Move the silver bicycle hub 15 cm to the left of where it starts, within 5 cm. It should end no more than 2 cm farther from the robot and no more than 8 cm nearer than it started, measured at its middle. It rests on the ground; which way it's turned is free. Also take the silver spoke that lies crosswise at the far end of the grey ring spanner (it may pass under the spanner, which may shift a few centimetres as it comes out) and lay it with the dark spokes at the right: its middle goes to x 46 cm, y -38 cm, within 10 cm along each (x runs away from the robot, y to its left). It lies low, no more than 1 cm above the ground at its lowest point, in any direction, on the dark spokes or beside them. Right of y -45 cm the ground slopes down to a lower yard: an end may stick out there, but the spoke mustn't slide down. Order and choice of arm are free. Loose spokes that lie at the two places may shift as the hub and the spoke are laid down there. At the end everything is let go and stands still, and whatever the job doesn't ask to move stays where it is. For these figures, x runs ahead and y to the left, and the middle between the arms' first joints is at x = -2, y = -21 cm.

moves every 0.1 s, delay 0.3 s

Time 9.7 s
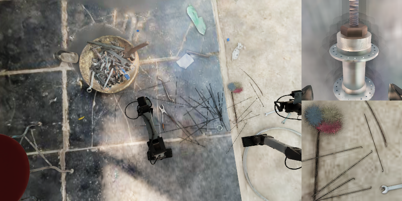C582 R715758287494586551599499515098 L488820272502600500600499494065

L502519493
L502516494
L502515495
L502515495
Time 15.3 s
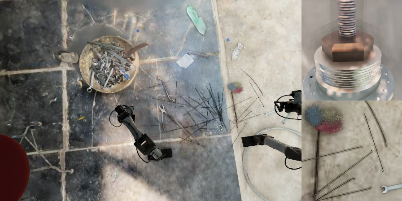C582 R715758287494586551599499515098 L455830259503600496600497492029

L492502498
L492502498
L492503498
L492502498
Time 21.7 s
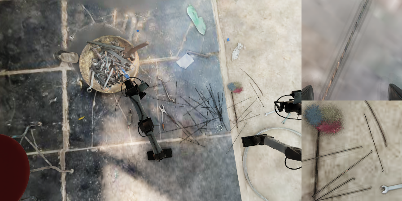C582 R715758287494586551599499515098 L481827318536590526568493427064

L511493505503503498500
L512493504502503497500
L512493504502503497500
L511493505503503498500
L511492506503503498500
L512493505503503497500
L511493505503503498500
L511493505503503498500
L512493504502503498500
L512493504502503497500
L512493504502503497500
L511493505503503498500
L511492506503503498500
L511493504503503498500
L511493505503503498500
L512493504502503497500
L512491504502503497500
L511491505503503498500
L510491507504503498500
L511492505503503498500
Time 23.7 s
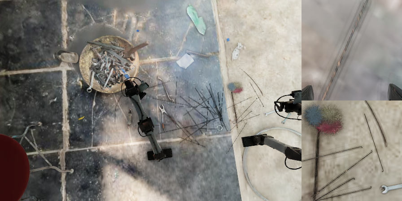C582 R715758287494586551599499515098 L481827318537590525568493427064

L511492505503503498500
L511505506502505497500
L511515506501506497500
L512516506501506497500
L511515506502506497500
L511509508503505498500
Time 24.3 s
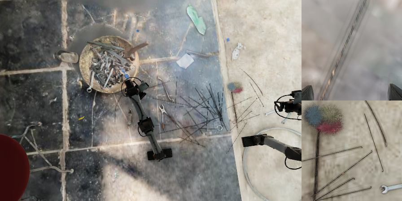C582 R715758287494586551599499515098 L481828317537590524567492427064

L512510506503505497500
L512512504501504497500
L513512502500504496500
L513514501499504496500
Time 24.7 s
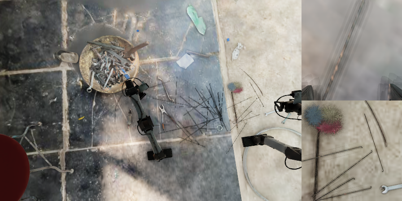C582 R715758287494586551599499515098 L481834318538590523565492425064

L513517502499504496500
L513519502499503496500
L513522501498503496500
L513522498497503497500
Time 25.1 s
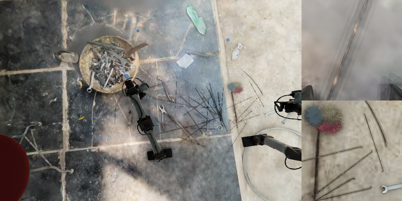C582 R715758287494586551599499515098 L481835319538589524564493424064

L513522497496503497500
L513522496495502497500
L513522495495502497500
L513522495495502497500
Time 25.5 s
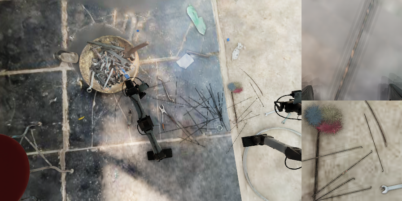C582 R715758287494586551599499515098 L481835320538588526564495423064

L513522494494502497500
L513522493494502497500
L513522494494502497500
L513522493494502497500
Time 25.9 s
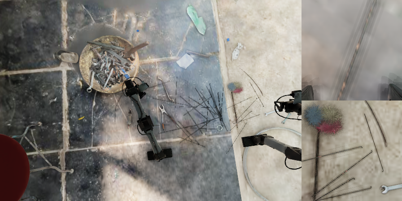C582 R715758287494586551599499515098 L481835321539588527564496423064

L513521490494506497462
L514520487494510497462
L513519487494512498481
L512518487495514498500
L511517488496515499500
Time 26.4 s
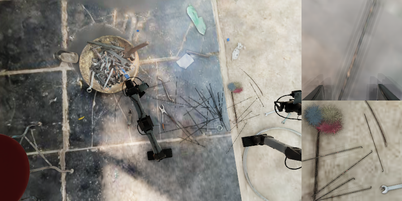C582 R715758287494586551599499515098 L481835320539588526562496422036

L510517489497514499500
L509517492498510499500
L508517493497506499500
L508517493496504498500
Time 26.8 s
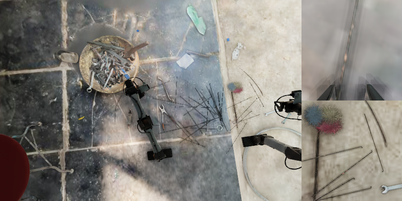C582 R715758287494586551599499515098 L483835318542588520553494415027

L508517492495503498500
L508517493495502498500
L508516493495502498500
L508516492494502498500
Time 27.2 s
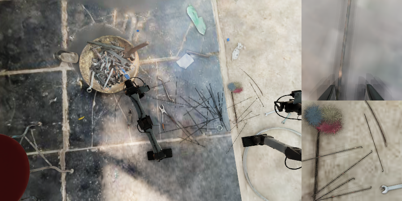C582 R715758287494586551599499515098 L483835317543588520548496413026

L508517493494502498500
L508516494495502498500
L508516494495502499500
L508516494495502499500
L508517494495502499500
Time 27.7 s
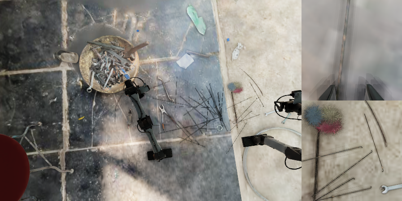C582 R715758287494586551599499515098 L483835317543588519548495412026

L508517493495502498474
L508517493495502498474
L509516491494501498493
L508516491493501499500
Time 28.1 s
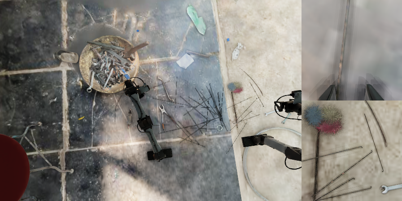C582 R715758287494586551599499515098 L483835318543588520548496412017

L508516491493501499500
L508516491493501499500
L507516493494501499498
L507516493494501499498
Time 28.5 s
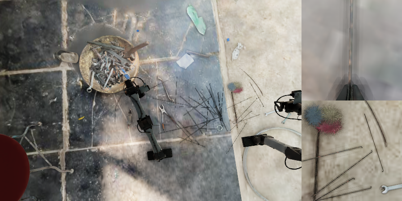C582 R715758287494586551599499515098 L483835318543588520548497412003

L507516493494501499498
L507516493494501499498
L507516493494501499498
L507516494495501499498
L507516494495501499498
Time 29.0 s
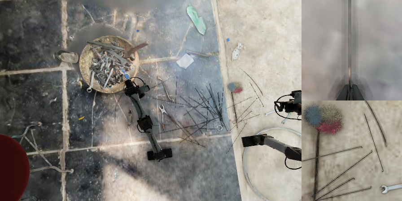C582 R715758287494586551599499515098 L483835317544588520548496412003

L507516494494501499498
L497509491497501501498
L486502489501501502498
L478502481
L471502474498501501498
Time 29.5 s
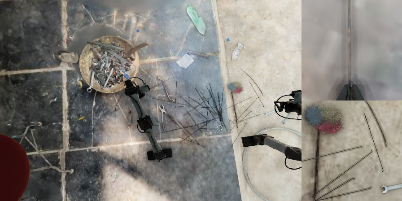C582 R715758287494586551599499515098 L483835317544588519548495412003

L464501471497500501498
L461501470497500502498
L461497470497501504498
L462493470499502504498
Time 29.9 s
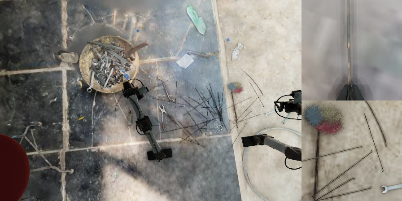C582 R715758287494586551599499515098 L480835313546587520547496412003

L472471479503502507498
L482449488507502508498
L503431491505502507498
L519417494505502505498
